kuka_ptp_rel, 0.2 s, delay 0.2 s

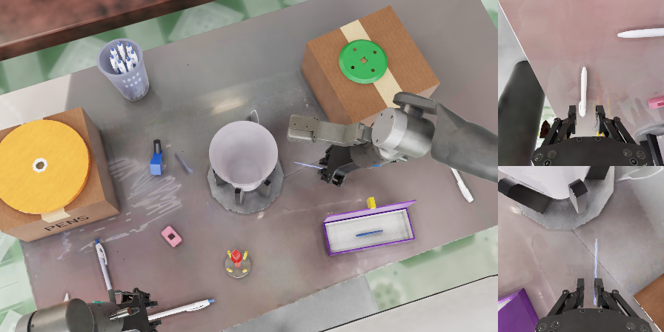R joints 29 44 -72 -83 28 36 18, 346 -177 47, 18 29 -94, 86 -51 1, 14. L joints 26 9 -6 -101 -118 11 79, 189 204 58, -2 -34 -94, 100 -7 0, 25. Camera 117 51 1045, 27 -9 -96, -32 -95 0

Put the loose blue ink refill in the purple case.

R: PTP_REL {A1 0.36, A2 -0.87, A3 -0.15, A4 1.59, A5 -0.16, A6 -0.39, A7 0.42}
R: GRIP(14.0)
L: GRIP(25.6)
